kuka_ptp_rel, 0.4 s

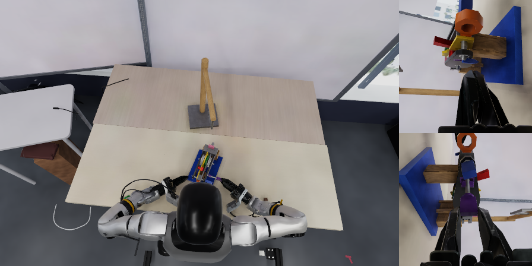R joints -32 -81 86 -15 -43 -3 -55, 217 -93 85, 56 83 2, -1 -1 100, 19. L joints -2 63 -37 -14 43 -26 22, 224 66 74, 54 -84 -8, -18 -2 -98, 0. Camera -91 8 1041, 49 1 -87, 7 -100 2

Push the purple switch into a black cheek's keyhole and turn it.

R: PTP_REL {A1 1.29, A2 -2.20, A3 0.11, A4 -1.22, A5 -0.21, A6 1.06, A7 -1.24}
R: GRIP(7.3)
